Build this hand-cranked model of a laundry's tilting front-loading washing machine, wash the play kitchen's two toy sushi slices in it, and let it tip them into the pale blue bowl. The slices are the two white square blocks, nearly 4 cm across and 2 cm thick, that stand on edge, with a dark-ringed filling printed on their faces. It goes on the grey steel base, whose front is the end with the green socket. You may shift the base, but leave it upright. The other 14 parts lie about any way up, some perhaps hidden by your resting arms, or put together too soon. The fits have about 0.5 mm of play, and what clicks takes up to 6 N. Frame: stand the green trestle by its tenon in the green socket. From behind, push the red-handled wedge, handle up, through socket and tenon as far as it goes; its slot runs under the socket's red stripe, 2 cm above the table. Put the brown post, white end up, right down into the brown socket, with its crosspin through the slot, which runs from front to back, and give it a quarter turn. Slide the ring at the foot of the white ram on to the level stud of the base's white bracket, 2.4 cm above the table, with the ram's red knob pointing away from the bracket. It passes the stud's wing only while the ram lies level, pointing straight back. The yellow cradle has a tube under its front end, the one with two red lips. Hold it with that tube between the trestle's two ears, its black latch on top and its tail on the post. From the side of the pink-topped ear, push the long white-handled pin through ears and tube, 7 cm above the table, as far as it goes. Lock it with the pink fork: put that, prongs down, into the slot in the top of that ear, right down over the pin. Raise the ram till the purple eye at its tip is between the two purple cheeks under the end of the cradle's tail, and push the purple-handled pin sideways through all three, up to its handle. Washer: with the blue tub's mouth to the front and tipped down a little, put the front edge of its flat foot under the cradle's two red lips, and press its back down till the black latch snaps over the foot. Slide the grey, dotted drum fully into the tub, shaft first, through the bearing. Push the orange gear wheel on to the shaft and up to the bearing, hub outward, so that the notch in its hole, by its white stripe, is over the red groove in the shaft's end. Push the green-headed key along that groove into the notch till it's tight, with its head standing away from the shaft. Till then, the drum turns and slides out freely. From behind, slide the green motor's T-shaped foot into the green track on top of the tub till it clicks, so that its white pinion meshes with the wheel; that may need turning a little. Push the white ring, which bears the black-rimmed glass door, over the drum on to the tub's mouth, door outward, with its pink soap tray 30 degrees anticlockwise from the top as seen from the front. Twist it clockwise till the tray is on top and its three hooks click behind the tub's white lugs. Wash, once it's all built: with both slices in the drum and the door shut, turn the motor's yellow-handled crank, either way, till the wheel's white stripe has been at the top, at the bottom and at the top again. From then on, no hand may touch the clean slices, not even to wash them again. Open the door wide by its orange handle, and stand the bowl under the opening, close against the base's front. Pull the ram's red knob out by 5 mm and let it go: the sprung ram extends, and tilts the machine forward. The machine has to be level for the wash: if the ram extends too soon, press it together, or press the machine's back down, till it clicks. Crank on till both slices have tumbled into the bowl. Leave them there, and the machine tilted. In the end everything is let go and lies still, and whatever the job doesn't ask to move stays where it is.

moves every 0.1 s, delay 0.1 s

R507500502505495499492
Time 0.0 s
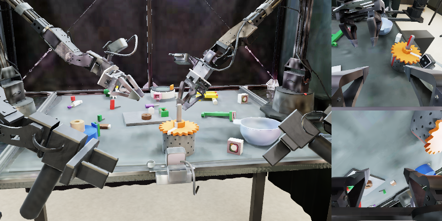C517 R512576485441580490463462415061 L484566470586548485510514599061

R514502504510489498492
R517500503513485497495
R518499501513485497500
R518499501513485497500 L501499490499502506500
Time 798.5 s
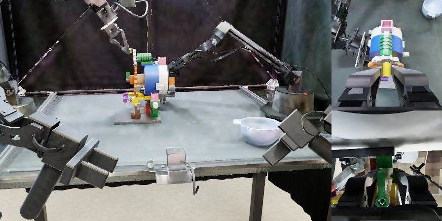C517 R490586521498524403600494497022 L470540516557581509484501599010

R496492505501501504500
R496493505500501503500
R496492505501501504500
R496492505501501504500
R496492505500501504500
R496491505500501504500
R496492505500501504500
R496492505500501504500
R496492505500501504500
R496492505500501504500
R496492505500501504500
R497493505500501503500
R498494503
R499495502
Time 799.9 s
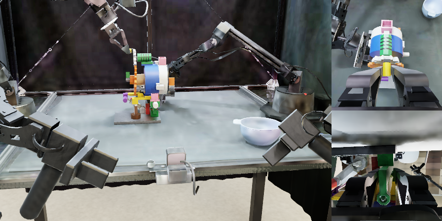C517 R489585522497523403600495496022 L470540516557581509484501599010

R498495501
R498496501
R498496500
R499496500
R499496500
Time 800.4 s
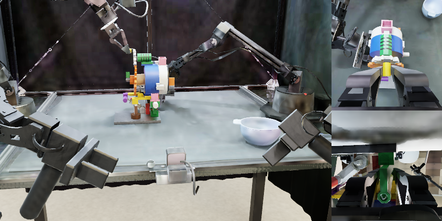C517 R489585522497523403600495496022 L470540516557581509484501599010

R499497500
R499497500
R499497500
R499496500
R499497500
R499497501
R500497501
R499497500
R499497501
R499497501
R500498500
R500498500
R500498500
R499497500
R500498500
R497497498501504501519
R494495497501507501519
R493494496501508501511
R494495496500507501500
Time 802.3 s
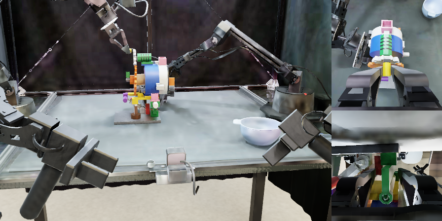C517 R488585522493524403600496491040 L470540516557581509484501599010

R496497497500504501500
R498498498
R500497496
R501496494
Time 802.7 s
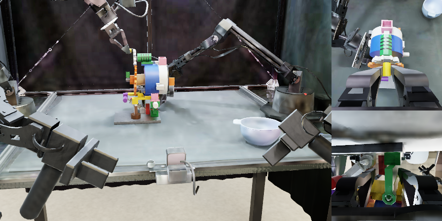C517 R486585522488524404599496486040 L470540516557581509484501599010

R501496493
R501496491500498501500
R501497491
R501497489
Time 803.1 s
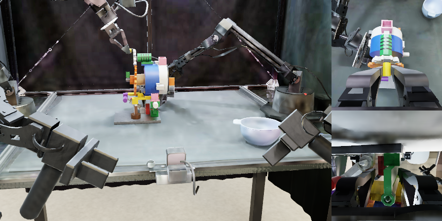C517 R486585521487524404599496486040 L470540516557581509484501599010

R501498488
R501498489
R501499491500497500500
R501501492500495500500
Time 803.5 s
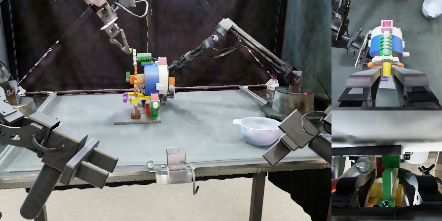C517 R487586519488524404599496487040 L470540516557581509484501599010

R501501494500494500500
R502503494500493499500
R502501494500495499500
R502500494501497499500
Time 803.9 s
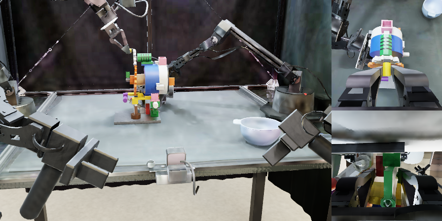C517 R487585519494523403600498493040 L470540516557581509484501599010

R501501494
R501500494
R500500495
R500500495
R501500494
R501500495
R500500494
R500500495
R501501495
R501500495
R500500495
R500500495
R501500495
R501499494
R501498493
R502498493
R502498492
R502499492
R501499493
R501498493
R501498494
R501498494
R502499494
R501498494
R501498494
R501498494
R501498494
R502499494
R501498494
